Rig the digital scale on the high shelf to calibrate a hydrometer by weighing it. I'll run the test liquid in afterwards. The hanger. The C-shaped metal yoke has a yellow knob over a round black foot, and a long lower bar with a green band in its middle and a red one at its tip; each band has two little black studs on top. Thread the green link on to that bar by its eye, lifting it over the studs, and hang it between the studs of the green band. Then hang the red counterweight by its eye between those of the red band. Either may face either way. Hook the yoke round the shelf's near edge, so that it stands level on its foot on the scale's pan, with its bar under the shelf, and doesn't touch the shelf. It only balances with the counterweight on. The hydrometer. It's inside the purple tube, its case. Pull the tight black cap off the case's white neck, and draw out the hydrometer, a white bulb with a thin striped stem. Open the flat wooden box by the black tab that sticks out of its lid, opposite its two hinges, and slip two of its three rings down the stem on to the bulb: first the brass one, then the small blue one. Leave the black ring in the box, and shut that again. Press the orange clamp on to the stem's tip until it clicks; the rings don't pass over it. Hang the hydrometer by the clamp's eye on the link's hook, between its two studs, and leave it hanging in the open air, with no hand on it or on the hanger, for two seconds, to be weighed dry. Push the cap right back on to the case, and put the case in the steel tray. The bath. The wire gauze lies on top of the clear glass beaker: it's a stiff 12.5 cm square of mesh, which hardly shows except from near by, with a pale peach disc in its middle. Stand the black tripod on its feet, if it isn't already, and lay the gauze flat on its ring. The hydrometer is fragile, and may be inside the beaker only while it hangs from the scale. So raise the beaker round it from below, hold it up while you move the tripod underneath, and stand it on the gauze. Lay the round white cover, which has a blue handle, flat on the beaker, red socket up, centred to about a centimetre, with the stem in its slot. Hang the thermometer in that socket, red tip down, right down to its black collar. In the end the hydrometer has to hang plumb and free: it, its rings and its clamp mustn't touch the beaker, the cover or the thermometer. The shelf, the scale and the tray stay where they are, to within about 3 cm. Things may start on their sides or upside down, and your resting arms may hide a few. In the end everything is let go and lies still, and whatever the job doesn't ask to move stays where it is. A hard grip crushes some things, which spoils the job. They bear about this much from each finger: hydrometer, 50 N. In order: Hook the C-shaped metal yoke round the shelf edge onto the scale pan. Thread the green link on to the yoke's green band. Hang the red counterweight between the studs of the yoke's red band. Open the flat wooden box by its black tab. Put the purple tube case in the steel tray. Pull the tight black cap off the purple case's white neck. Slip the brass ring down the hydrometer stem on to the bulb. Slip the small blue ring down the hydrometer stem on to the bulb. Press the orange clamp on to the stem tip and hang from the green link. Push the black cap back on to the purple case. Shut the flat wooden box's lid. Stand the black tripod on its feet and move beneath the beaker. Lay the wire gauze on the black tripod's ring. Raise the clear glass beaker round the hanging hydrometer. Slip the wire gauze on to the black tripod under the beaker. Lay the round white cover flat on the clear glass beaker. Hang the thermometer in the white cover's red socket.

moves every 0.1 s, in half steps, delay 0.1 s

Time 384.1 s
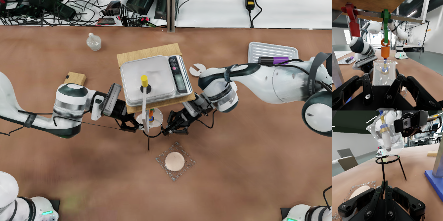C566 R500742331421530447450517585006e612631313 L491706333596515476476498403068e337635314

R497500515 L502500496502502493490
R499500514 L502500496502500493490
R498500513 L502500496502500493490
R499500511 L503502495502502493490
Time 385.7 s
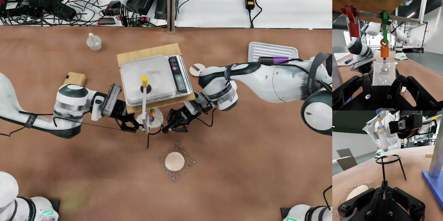C566 R499742333420530448450515585006e613633314 L491705333596512475475499403068e335638315

hold
hold
hold
hold
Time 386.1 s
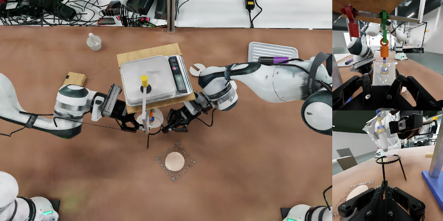C566 R499742333420530448450515585006e613633314 L491705333596511475475500403068e335639315

hold
hold
hold
R500500497497500500520
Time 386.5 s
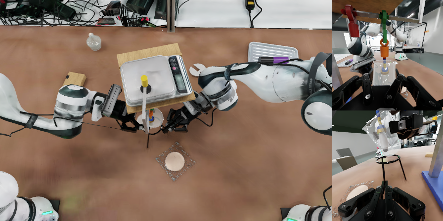C566 R499742333420530448450515585006e613633314 L492705333596511475475500403068e335640315

R500500497497500500520
R500500497500500500520
R502498499500500500508
hold
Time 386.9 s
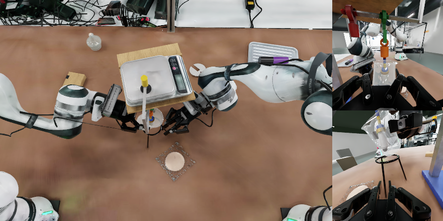C566 R499742333420530448450516585026e613633314 L492705333596511475475500403068e335640315

R503496497
R503496497
R503496497
R503496497
R503496497
R503496497
R506494500
R510492502
R519488510
R529482515
R537474516
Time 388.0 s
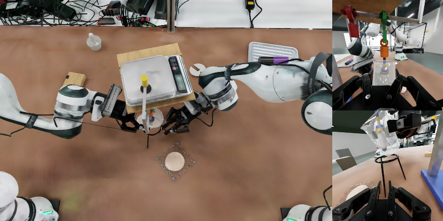C566 R499742334420530448451516586027e614633314 L492705333596511475475500403068e335640315

R543464513500500503500
R541448499503504503500
R541436483504508505500
R534420460508512506492
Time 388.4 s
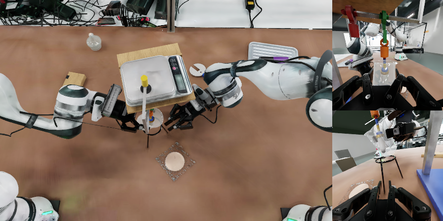C566 R503740338419529450452516586027e616632315 L492705333596511475475500403068e335640315

R530406446511518509492
R526404444513524510488
R527408445515526508500
R525414458515526508492
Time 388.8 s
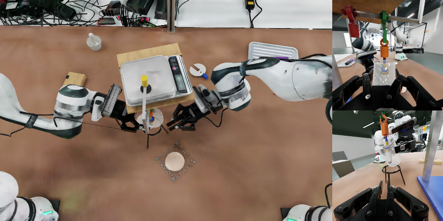C566 R505729334414525455457513589019e621622310 L492705333596511475475500403068e335640315

R519416470515526508500
R513420484515526508493
R508422491515528508500
R500434494514524507495
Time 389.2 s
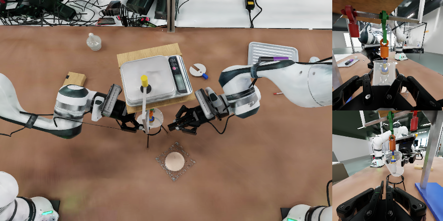C566 R505716328408522467468507595009e624610300 L491705333596511475475500403068e335639315

R498446494512520505500
R495464497510514502500
R492476499510512502500
R494484502508510501500
